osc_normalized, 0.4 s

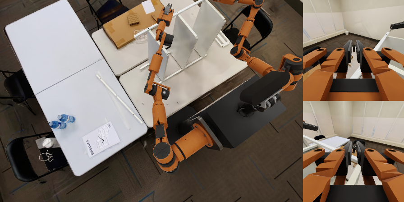R 721 -482 575, 86 47 -22, 48 -87 4, 10. L 774 -195 579, 64 -73 -26, -76 -65 -3, 10. Camera 106 378 1400, 21 -13 -97, -54 -84 0

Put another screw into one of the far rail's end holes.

[0.081, -0.083, -0.080, 0.058, 0.021, -0.077, 0.88, -0.202, -0.298, -0.108, -0.090, 0.019, -0.055, 0.87]
